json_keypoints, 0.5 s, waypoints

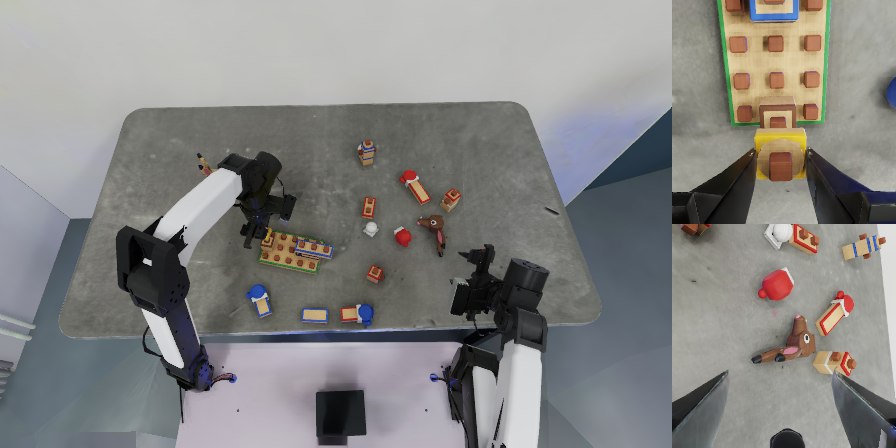R 213 -284 153, 70 28 -66, 71 -15 69, 65. L 330 170 105, -2 1 -100, -97 22 2, 30. Camera -90 -9 918, 48 0 -88, 0 -100 0
{"right": {"points": [129.5, -317.4, 232.5, 183.3, -277.8, 124.2, 243.4, -290.3, 182.6]}, "left": {"points": [332.6, 169.3, 225.4, 305.7, 176.0, 106.0, 354.8, 164.8, 104.9]}}

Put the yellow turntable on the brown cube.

{"right": {"points": [129.6, -317.3, 232.6, 183.1, -277.6, 124.1, 243.6, -290.1, 182.9]}, "left": {"points": [330.9, 171.0, 209.0, 320.4, 173.0, 89.1, 339.9, 168.6, 89.0]}}
